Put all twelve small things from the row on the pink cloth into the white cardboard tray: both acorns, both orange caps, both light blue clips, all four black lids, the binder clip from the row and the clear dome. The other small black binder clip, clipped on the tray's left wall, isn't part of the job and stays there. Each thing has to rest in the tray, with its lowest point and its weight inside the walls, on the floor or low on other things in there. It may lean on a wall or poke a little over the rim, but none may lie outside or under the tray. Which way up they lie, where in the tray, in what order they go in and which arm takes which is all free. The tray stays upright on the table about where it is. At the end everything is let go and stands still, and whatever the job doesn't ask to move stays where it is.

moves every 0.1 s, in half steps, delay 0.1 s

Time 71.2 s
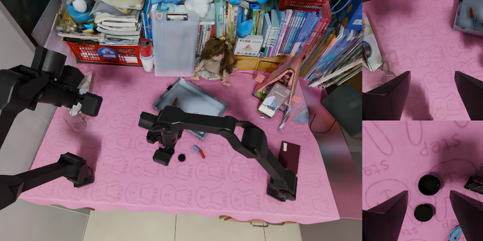C560 R493699328500600501538499593049 L427639347518586548593501463051

R500530500
R500528500
R500526500
R501520502
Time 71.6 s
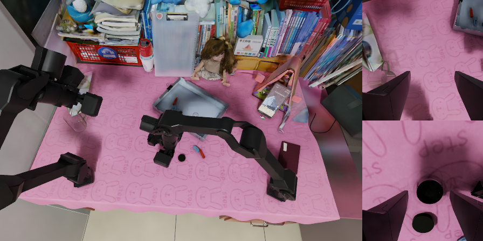C560 R493705328500600501538499592049 L427639347518586548593501463051

R500512500500498500473
R502506499499498498473
R499502498500500500487
R499502498500500500495
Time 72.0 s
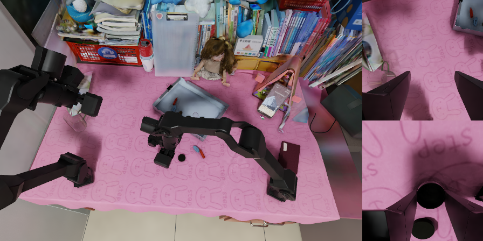C560 R493707328500600501538499593029 L427639347518586548593501463051

R502490499500500500495
R502478499500500500495
R500470500500500500505
R500466500
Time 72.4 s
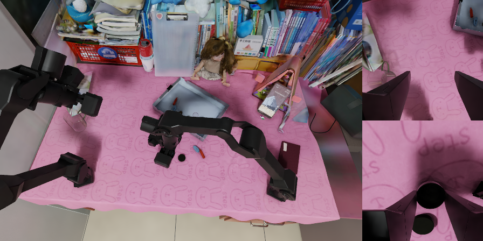C560 R494705328500600501538499593029 L427639347518586548593501463051

R500468500
R500470500
R498476501
R498486501
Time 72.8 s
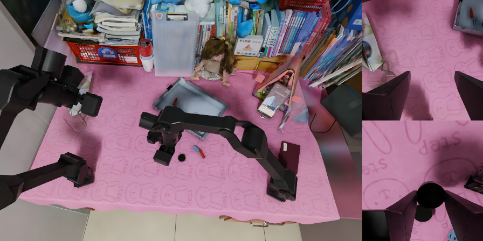C560 R494699328500600501538499593029 L427639347518586548593501463051

R500496500
hold
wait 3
R510496523500512500500
R544494577500546500500
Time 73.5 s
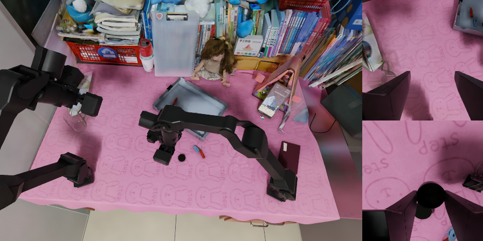C560 R494698329500600501538499592029 L427639347518586548593501463051

R587488635498584501500
R620486658498604501500
R622488638498598501500
R589490588500566500500
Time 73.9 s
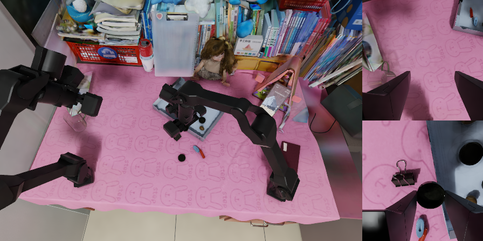C560 R512695355501600500582499557029 L427639347518586548593501463051

R537496532500528500500
R507500502
hold
hold
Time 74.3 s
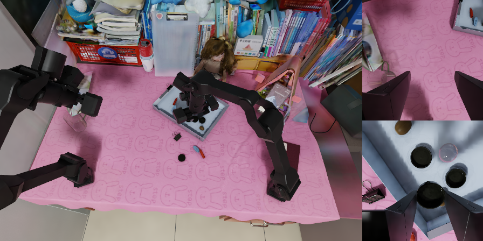C560 R520694362501600501592498539029 L427639347518586548593501463051

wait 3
R498512501
R500524503
R500530500
R500530500
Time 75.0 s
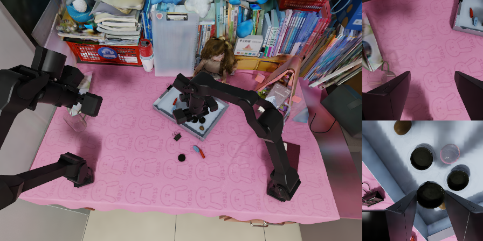C560 R519697362501600501592499539029 L427639347518586548593501463051

R499530498
R500530500
R500528500
R499522498
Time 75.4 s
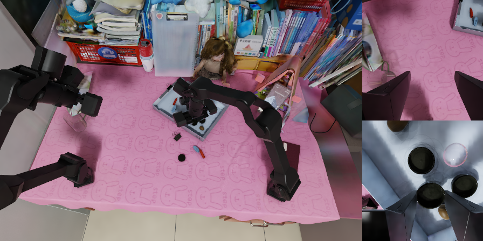C560 R519703362501600501592499539029 L427639347518586548593501463051

R500512500500500500514
R500506500500500500514
R500490500500500500511
R500478497
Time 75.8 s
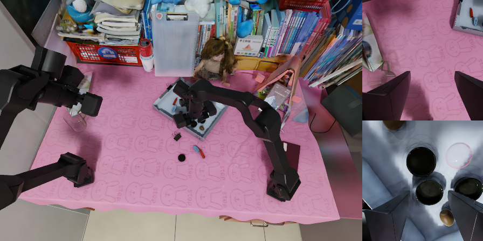C560 R519705362501600501592499539044 L427639347518586548593501463051

R500470500
R498468501
R498468501
R500470500
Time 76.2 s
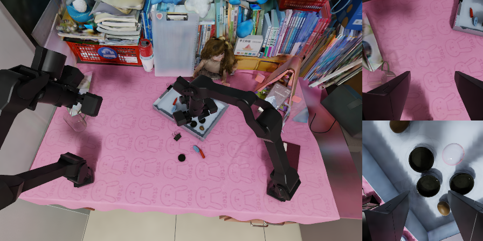C560 R519699362501600501592499539044 L427639347518586548593501463051

R500476500
R500490500
hold
hold
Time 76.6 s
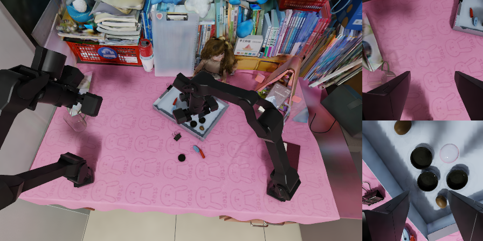C560 R519696362501600501592499539044 L427639347518586548593501463051

hold
R474500482500484500500
R420498440500448500500
R380498401500420500500
R400500408500430500500
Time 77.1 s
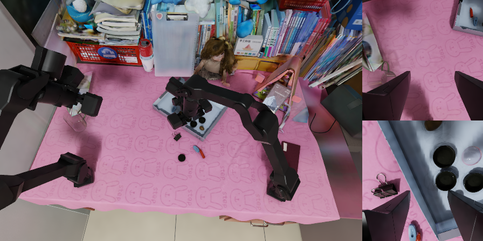C560 R510695355501600501581499558044 L427639347518586548593501463051

R452502453500466500500
R491502492
R502500503
hold
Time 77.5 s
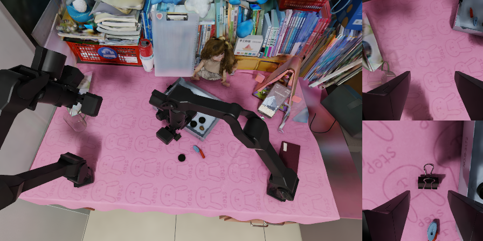C560 R500696346500600500566500575044 L427639347518586548593501463051

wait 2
R501512502
R500524503
R500530500
R500532500
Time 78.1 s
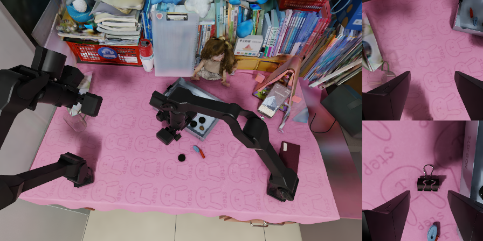C560 R500698346500600500566500575044 L427639347518586548593501463051

R500530500
R500532500
R500530500
R498518501
